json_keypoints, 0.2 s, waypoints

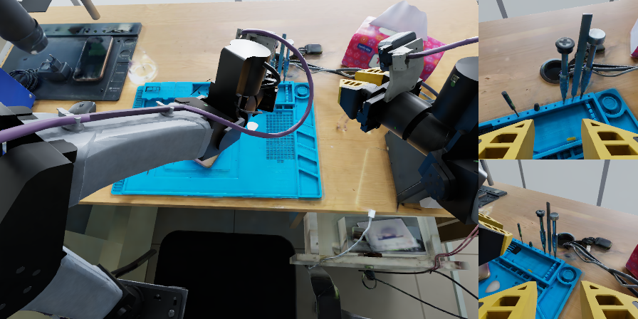R 407 -109 183, 78 56 -28, 58 -81 -1, 26. L 461 55 125, 87 -16 -47, -19 -98 -2, 29. Camera 79 17 552, 40 12 -91, 13 -99 -7
{"right": {"points": [313.7, -176.9, 216.7, 393.6, -90.7, 183.6, 420.4, -127.9, 183.0]}, "left": {"points": [357.0, 73.8, 181.8, 456.6, 30.7, 125.0, 465.8, 79.1, 125.9]}}

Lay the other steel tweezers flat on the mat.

{"right": {"points": [313.7, -176.7, 217.3, 393.8, -90.7, 184.0, 420.3, -127.6, 183.3]}, "left": {"points": [360.7, 60.1, 200.7, 467.7, 12.7, 164.2, 477.6, 61.0, 164.0]}}
